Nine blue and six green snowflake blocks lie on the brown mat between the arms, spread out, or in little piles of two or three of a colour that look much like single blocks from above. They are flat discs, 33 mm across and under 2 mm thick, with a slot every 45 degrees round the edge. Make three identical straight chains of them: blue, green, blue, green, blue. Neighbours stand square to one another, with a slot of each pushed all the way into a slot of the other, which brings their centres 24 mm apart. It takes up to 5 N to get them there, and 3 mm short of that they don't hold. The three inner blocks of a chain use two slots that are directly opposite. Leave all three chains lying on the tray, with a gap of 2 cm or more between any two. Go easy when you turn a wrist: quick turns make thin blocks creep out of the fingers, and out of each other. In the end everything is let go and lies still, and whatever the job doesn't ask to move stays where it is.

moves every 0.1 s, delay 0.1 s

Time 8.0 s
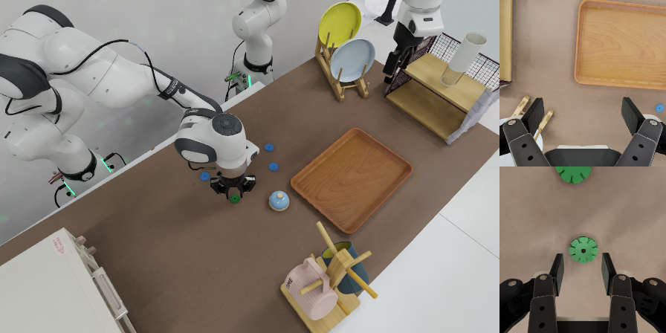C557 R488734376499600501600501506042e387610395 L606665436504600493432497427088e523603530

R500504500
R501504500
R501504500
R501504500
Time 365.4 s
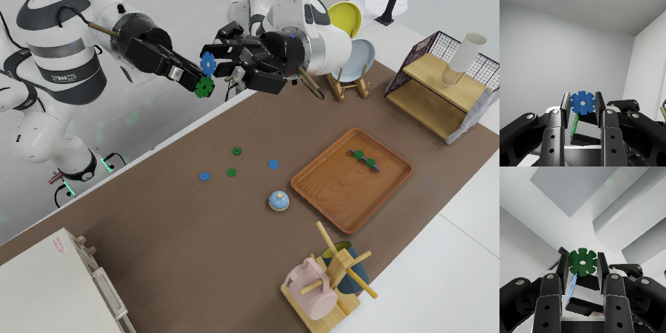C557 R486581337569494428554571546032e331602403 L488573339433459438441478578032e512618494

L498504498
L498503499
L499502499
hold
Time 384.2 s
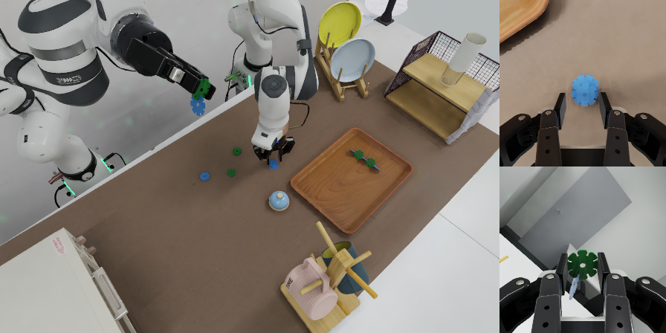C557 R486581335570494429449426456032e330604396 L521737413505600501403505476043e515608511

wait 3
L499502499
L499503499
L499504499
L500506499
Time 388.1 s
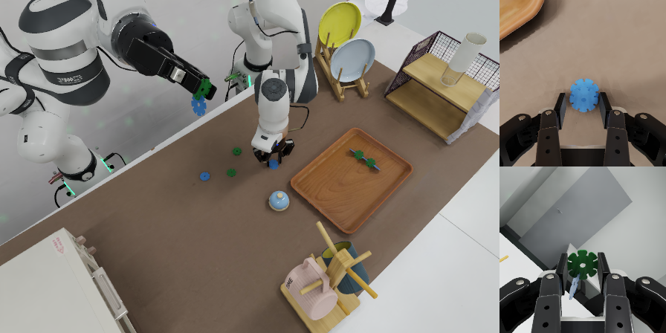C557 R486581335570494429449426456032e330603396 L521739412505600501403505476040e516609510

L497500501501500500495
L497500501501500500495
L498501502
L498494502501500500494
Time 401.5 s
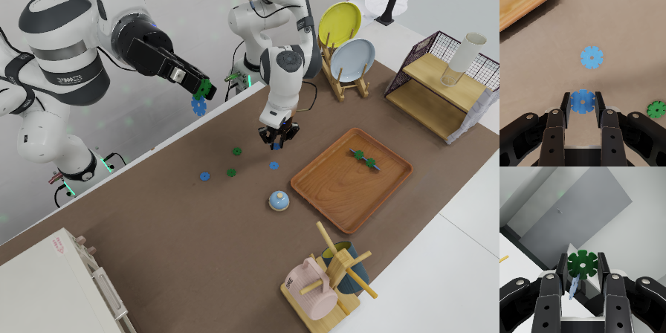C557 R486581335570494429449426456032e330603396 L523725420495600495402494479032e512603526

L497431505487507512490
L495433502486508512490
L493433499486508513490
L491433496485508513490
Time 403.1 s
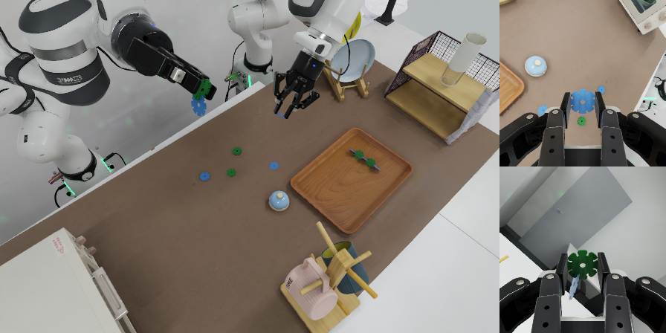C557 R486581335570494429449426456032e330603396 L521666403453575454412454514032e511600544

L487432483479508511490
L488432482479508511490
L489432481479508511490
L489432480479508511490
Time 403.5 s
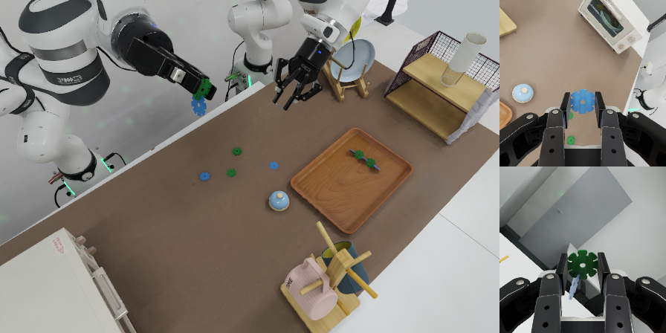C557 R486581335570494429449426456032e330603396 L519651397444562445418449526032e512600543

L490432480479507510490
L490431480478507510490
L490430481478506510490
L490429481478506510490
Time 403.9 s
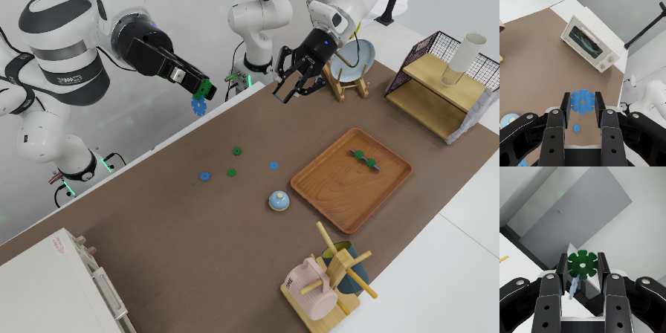C557 R486581335570494429449426456032e330603396 L518638390437548439424447537032e514601540

L490428482477506509490
L490428482477505509490
L491427482477505509490
L491427483476504509490
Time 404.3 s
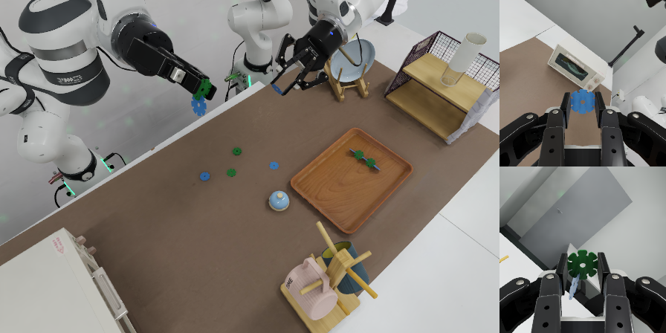C557 R486581335570494429449426456032e330603396 L516624383432532434430447547032e515601536

L492426484476504509490
L493426484476504508490
L493426485476503508490
L493425484476503508490
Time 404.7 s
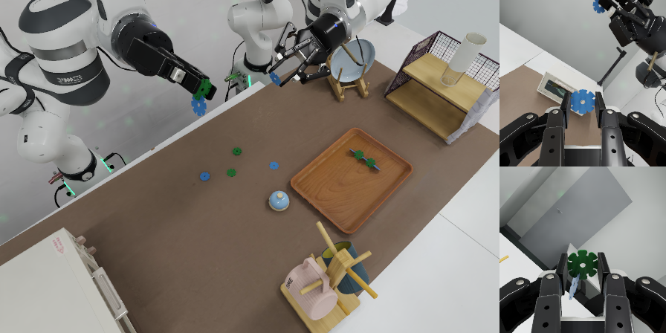C557 R486581335570494429449426456032e330603396 L514611376429515432435450557032e516602531

L492425484476502508490
L490426484475502508490
L489427483475501509490
L486428482475501509490
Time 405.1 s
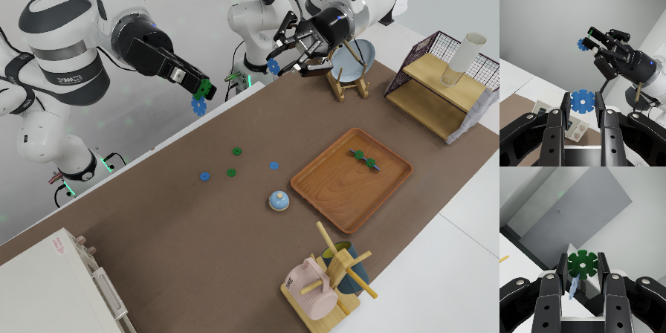C557 R486581335570494429449426456032e330603396 L512597368428498431439455565032e517603524

L485430481475500508490
L482433478475499508490
L481435477476498508490
L478440474476497509490
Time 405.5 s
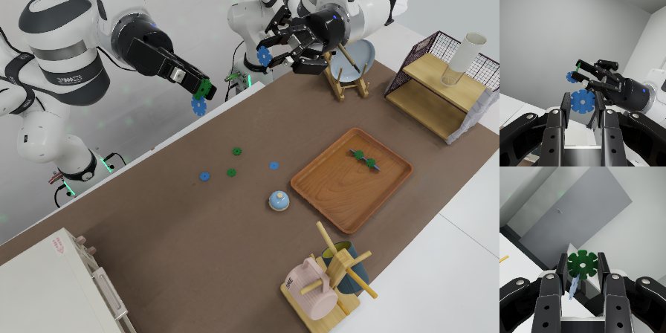C557 R486581335570494429449426456032e330603396 L507586360428480433443461573032e517606516

L476443474476497509490
L484452484481497507490
L484457485485497505490
L487459488487497503490
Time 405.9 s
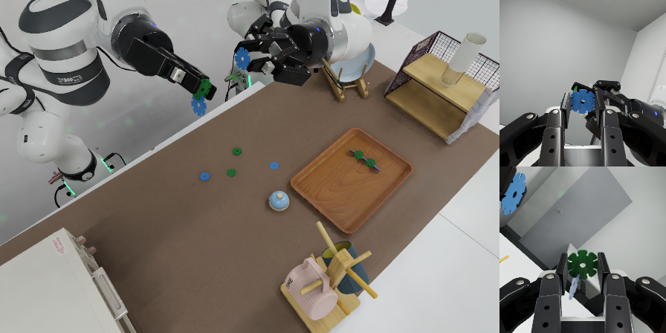C557 R486581335570494429449426456032e330603396 L498581350431466436445468577032e516610506

L487458490488497503490
L491460496489497502490
L493462498490497502490
L495463500491498502490
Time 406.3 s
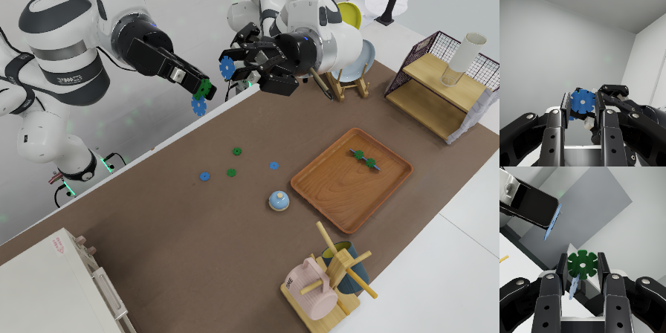C557 R486581335570494429449426456032e330603396 L493579344431464437445470578032e515614500

L495463501491498502490
L495464502491498503490
L496464503492498503490
L499464506492498503490
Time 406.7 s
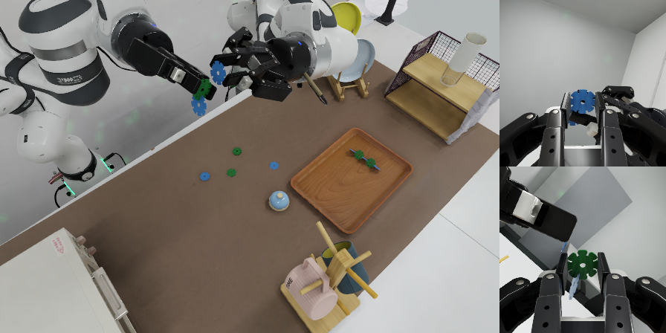C557 R486581335570494429449426456032e330603396 L490579341431464437445470578032e515616497

L500464506492498502490
L500464506492498502490
L499465506492498502490
R501500503 L499465507493498503490
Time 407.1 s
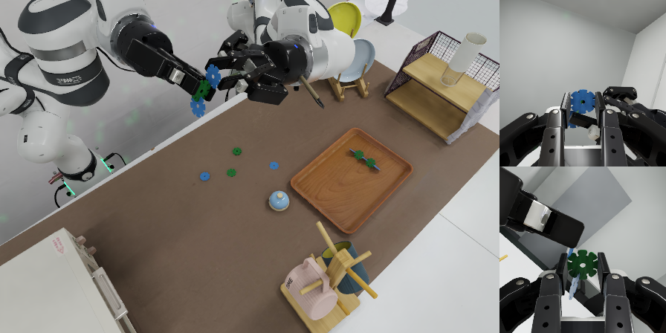C557 R485581334570494429449426456032e330603396 L489579339431463437445471578032e514618495

R502500504 L500465508493498503490
R502500505 L500465510493498503490
R503500506 L501465510493498503490
R503500506 L501465511493498503490
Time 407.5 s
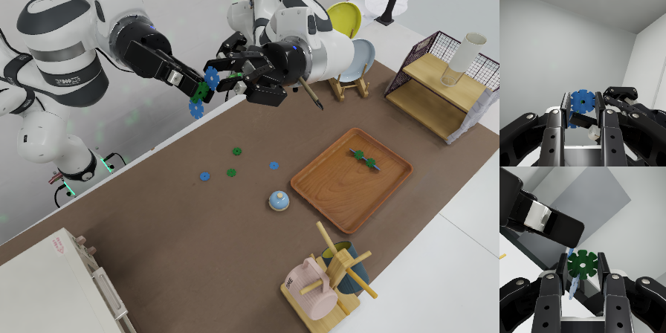C557 R485581334570494428449426456032e330603396 L488579338432463437444471578032e514618494

R503500506 L501465511493498503490
R503500505 L499468510493499502490
R501501502 L499478509495499501490
R498501495 L501489506
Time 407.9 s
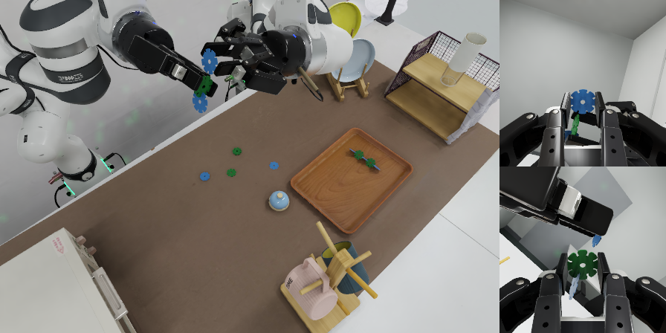C557 R487581337571494430450426455032e330603396 L488572340433459438444473579032e514618494

R496500491 L504499503
R496500490 L505503502
R496500492 L504503502
R497499495 L504503502
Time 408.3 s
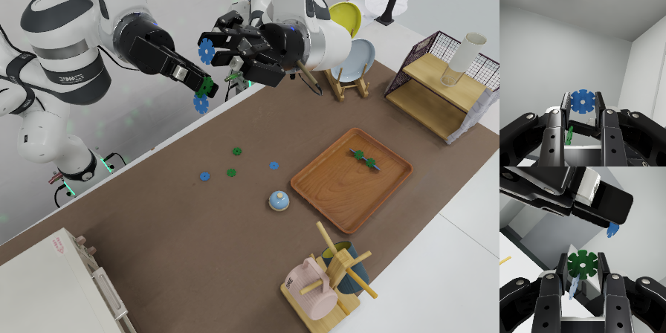C557 R486582336571494430450426455032e330603396 L488569340433457439444475579032e514618494

R498498498 L503503502
R499498499 L502503503
R499498499 L501502503
R499498499 L500501503
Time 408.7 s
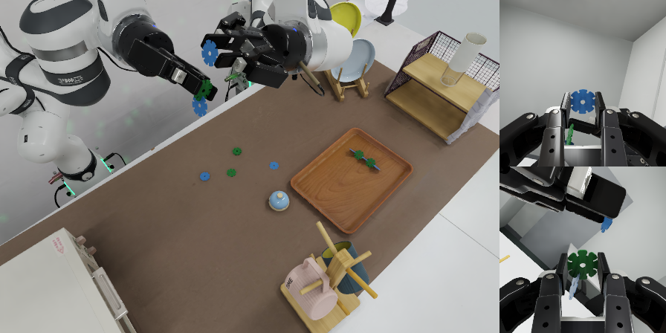C557 R486582335571494429450426455032e330603396 L489570340434458438443474578032e514618495

R499498499 L499500503
R499498499
R499498500
R499498500
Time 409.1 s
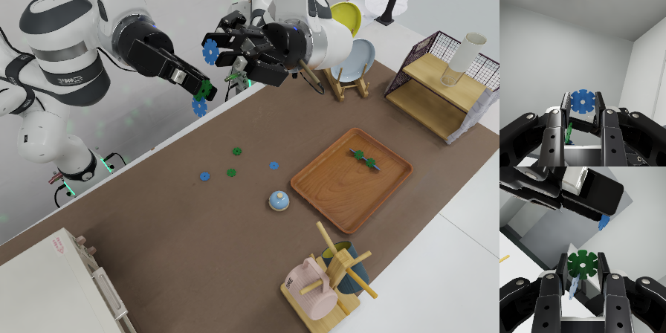C557 R486582335571494429449426455032e330603396 L489570341434458438443474578032e514617496

R499498500
R500498501
hold
hold
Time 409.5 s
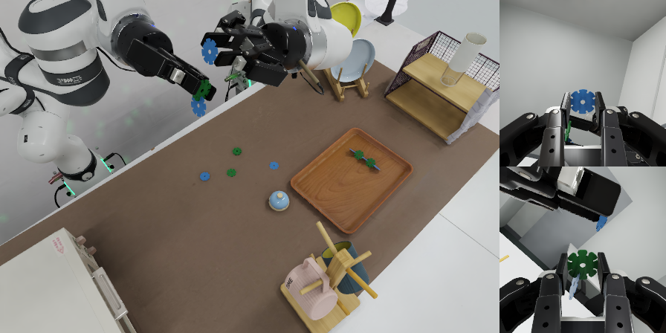C557 R486581335570494429449426455032e330604396 L488570341434458438444474578032e514617496

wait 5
L500502497501501502490
L499505495503502504490
L499507493504502506490
L498508491505503509490
L498507492505503509490
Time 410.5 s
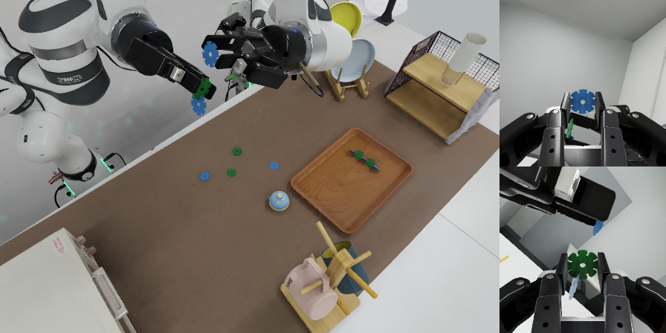C557 R486581335570494429449426456032e330604396 L489571340434457438444472578032e514617496

L497505492505503508490
L498504493505503507490
L499503493505502507490
L499501494504502506490
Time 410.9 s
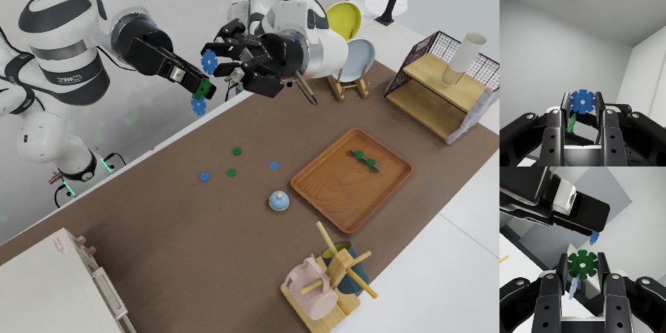C557 R486581335570494429449426456032e330604396 L488573339435456438448467579032e514618495

L499501495503501504490
L499500495502501503490
L500500495502500503490
L500500495502500503490
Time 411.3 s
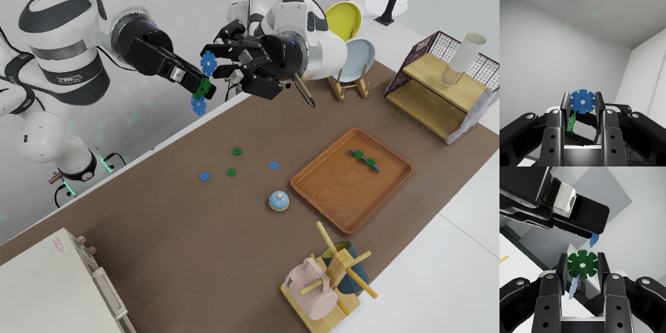C557 R486581335570494429449426456032e330604396 L488573339435456438449465579032e514618495

L500500495502500503490
L501499496
L501498497
L502497498
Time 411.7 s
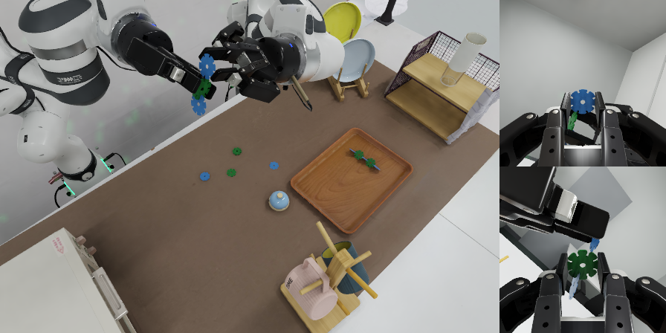C557 R486581335570494429449426456032e330604396 L487574338436456437450462578032e514618494

L502497499
L501498499
hold
hold
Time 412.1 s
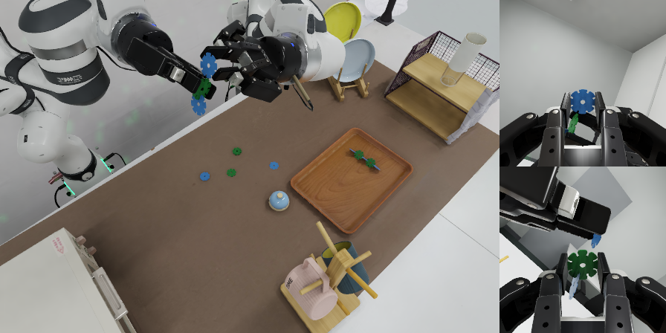C557 R486581335570494429449426456032e330604396 L488573338436455437450462578032e514619494

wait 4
L499502501
L498503501
L498503501
L498503501
L499503501
L499503501
L500503501
L500503502
L500502502
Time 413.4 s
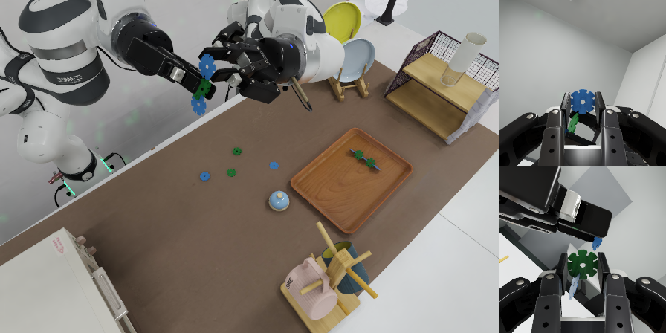C557 R486581335570494429449426456032e330604396 L487574338436455438451462578032e514619494

L499501502
L499500502
L499500503
L499500503
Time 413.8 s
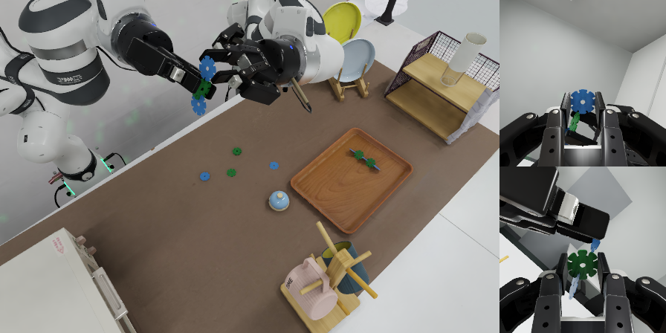C557 R486581335570494429449426456032e330603396 L488574337436455437450462578032e514619494

L499500503
L499500503
L499499502
L499499502
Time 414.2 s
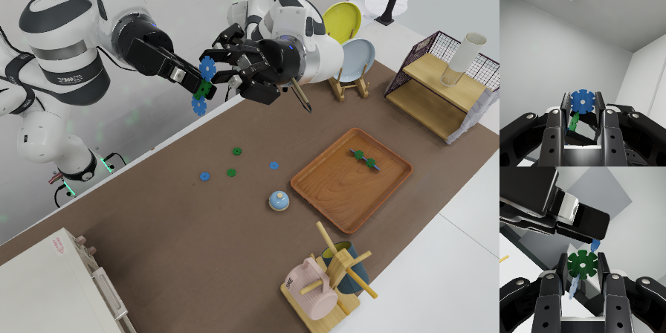C557 R486581335570494429449426456032e330603396 L487574338436455437450462578032e514619494

L500499502
L500500502
hold
hold
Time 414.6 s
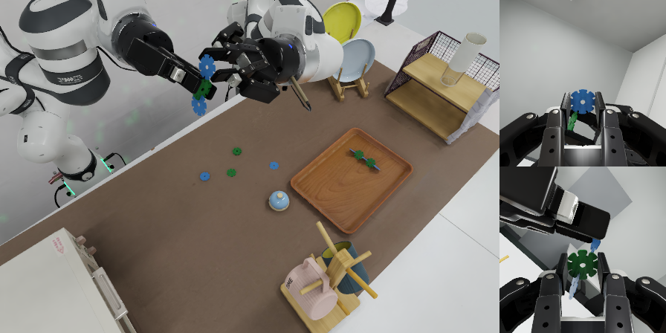C557 R486581335570494429449426456032e330603396 L487574338436455437450462578032e514618495

hold
hold
hold
L501500499
hold
L501500498
L501500498
L501500498
L501500498
L501500498
L501500498
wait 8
L500500498
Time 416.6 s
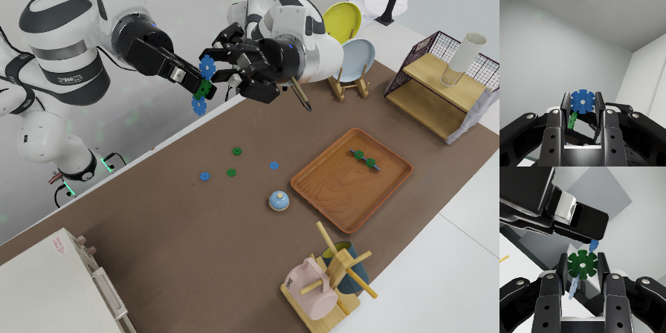C557 R486581335570494429449426456032e330603396 L487575338436455437450462578032e514618495

L500502498
L499503498
L499504498
L499503499
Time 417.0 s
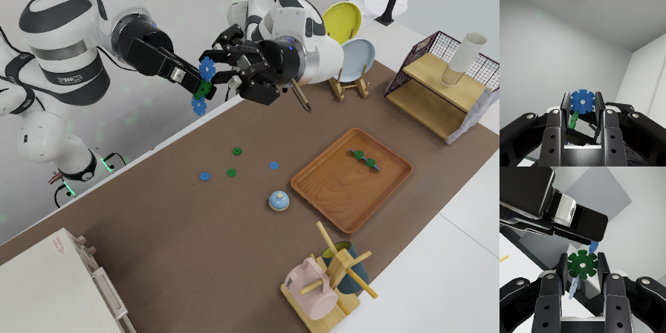C557 R486581335570494429449426456032e330603396 L487575338436455438450462578032e514618494

L499502499
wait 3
L499505498
L498508497
L498508497
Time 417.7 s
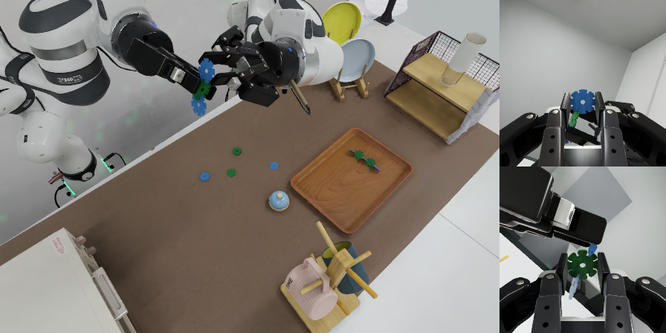C557 R486581335570494429449426456032e330603396 L487575338436455438451462578032e514619494

R500500500501500499490 L497510496
R500500501503500497490 L497512496
R500499501500500500490 L497510496
R500499501497500503490 L497510497
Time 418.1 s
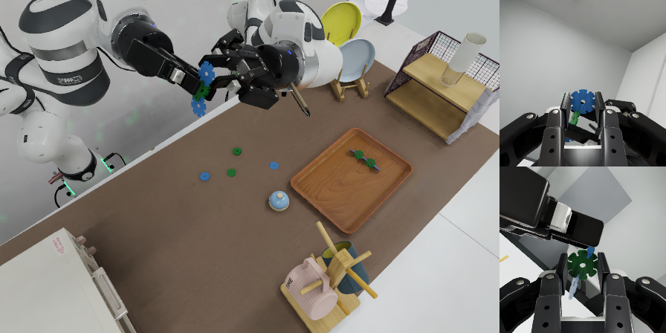C557 R486582335570494429449427455032e330603396 L487576337436454438451463578032e514619493

R500499502498500502490 L497509497
R500498502499500500490 L497509498
R500498502 L498505499
R500498503 L499502500
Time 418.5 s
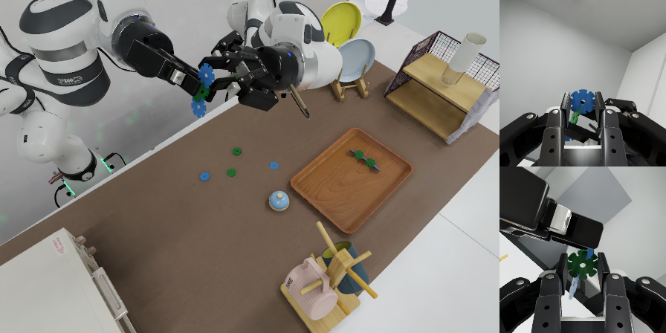C557 R486582335570494429449426456032e330603396 L487577337436455438451463578032e514619493

R500498503 L500499502
R500498503 L500498502
R500498503 L500498502
R500498503 L500498502
R500499502 L500499502
R500499502 L500499502
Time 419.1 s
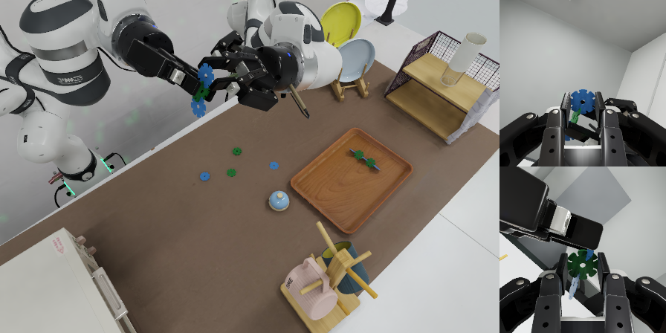C557 R486581335570494428449426456032e330603396 L487577337436454438451463579032e514619493

R500499502
R500499502
hold
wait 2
R500502501
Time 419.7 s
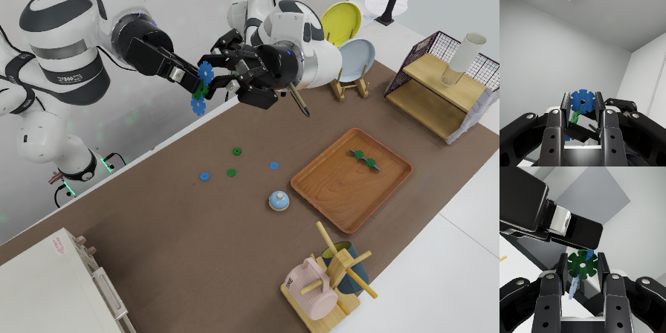C557 R486581335570493429448426456032e330603396 L487576337436454438451463578032e514619493

R501502501 L500502501
R501502501 L500502501
R500502501 L500502501
R500502501 L500502500
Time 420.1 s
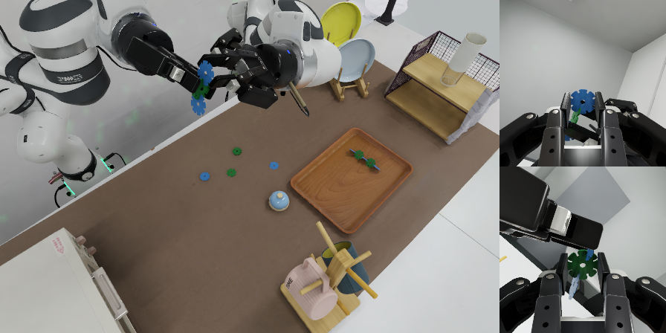C557 R486581335570493429448426456032e330603397 L487576337437455438450462578032e514619494

R500502500 L500502500
R500502500 L500502499500500499514
R500502500 L499502499500500499511
L499502499500500499511
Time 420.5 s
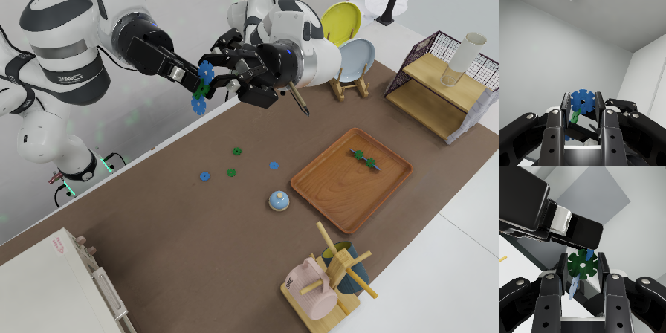C557 R486581335570493429448426456032e330603397 L487576337437455437450462578035e514619494

R499502499 L499501500
R498501495 L498499501
R498500495 L498498501
R498500495 L497497500
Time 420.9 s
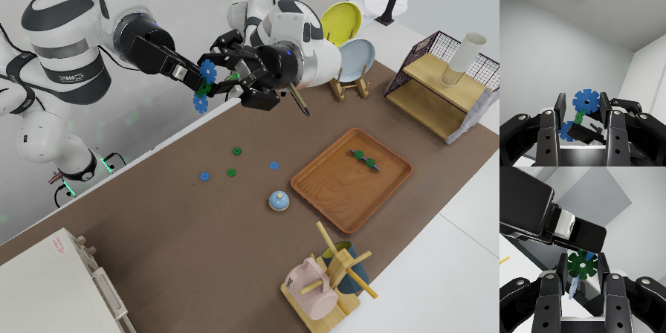C557 R486581336571494429449426456032e330603397 L487577337437455437450462577043e514619494

R498500495 L496496499
R498500495 L497496499
R498500496 L498496498
R499499498 L498496498
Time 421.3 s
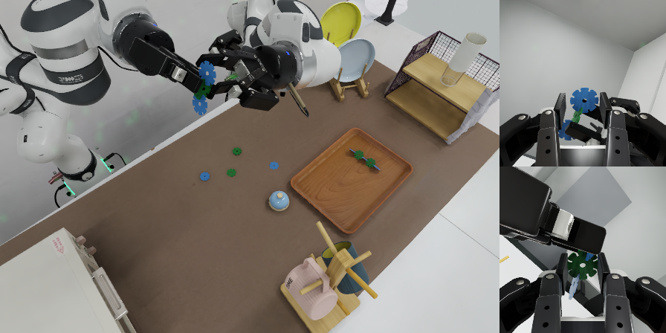C557 R486582336570494429449426456032e330603397 L486577337436456437450462578043e514619494

L499496498
L499496498
L499495498
L499496498
L499497498
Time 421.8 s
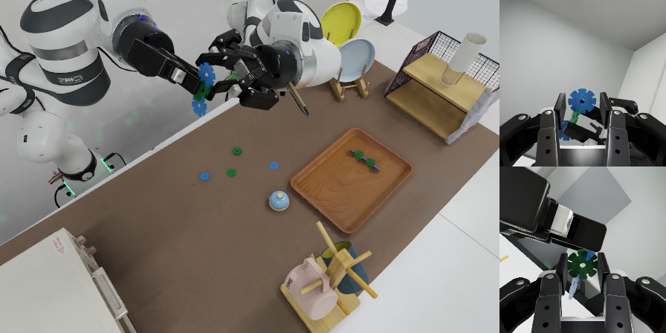C557 R486582335570494429449426456032e330603396 L486577337436456437450462578043e514619494

L499499497
L499500497
L499501497
L499501498
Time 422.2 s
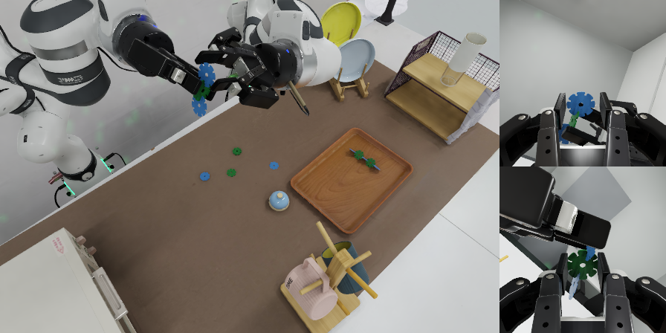C557 R486582335570494429449426456032e330603396 L486576337436455437450463578043e514619493

hold
hold
hold
hold
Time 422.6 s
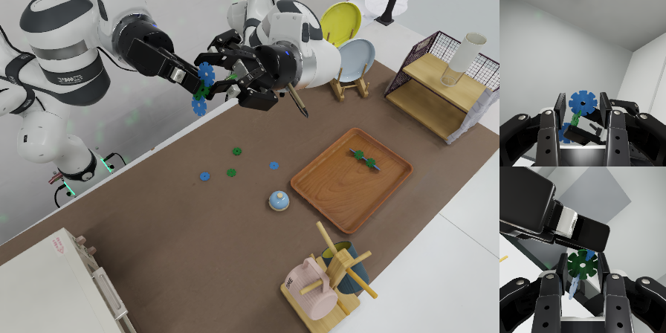C557 R486581335570494429449426456032e330603396 L486576336436455438450463578043e514620493

L500500501500500500460
L500500501500500500460
L500500501500500500460
L501500501500500500469
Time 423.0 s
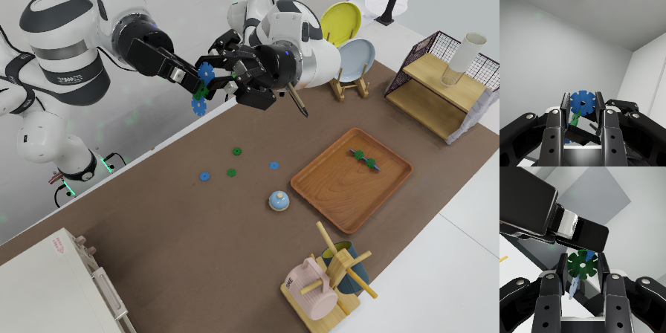C557 R486581335570494429449426456032e330603396 L486576336436455438450463578032e514620493

R500500500500500501514 L501500501500500500469
R500500500500500501509 L501500501500500500469
R500500500500500501509
R500500501
